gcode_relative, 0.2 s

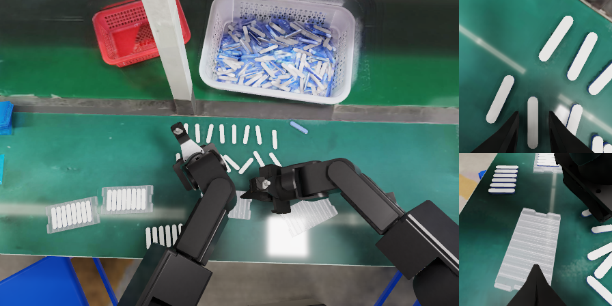R 495 10 41, -1 81 -58, 100 1 0, 0. L 593 121 13, 37 19 -91, 45 -89 -1, 29. Camera 354 59 896, 28 -3 -96, -10 -99 0

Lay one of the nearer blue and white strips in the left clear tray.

T2 G91 G1 X0.8 Y-0.6 Z2.2 A-0.2 B-0.2 C-0.1 S29.2
